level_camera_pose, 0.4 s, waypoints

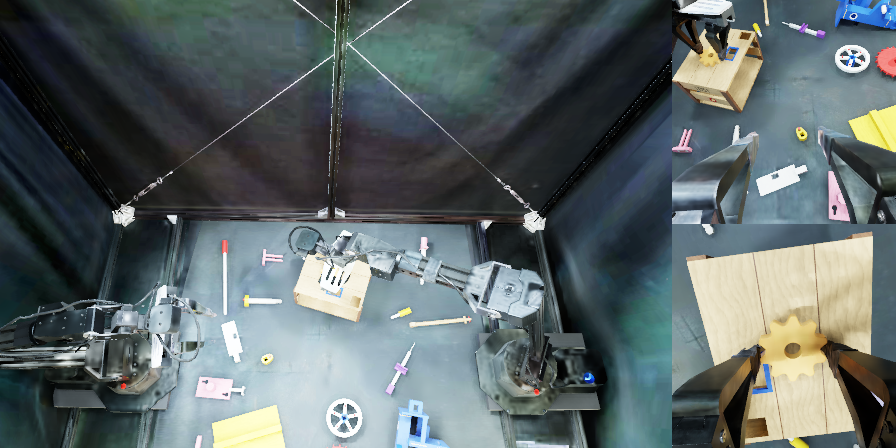R 24 1118 430, -24 97 10, 37 0 93, 50. L -226 968 250, 83 55 9, 5 9 -99, 46. Camera 1231, 3 89 45, 100 -3 0
R506779358476597510537500593050 L443742313583555509505509401046

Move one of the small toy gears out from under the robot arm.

R502770350475597506522499597041 L444742313583555509505509401045
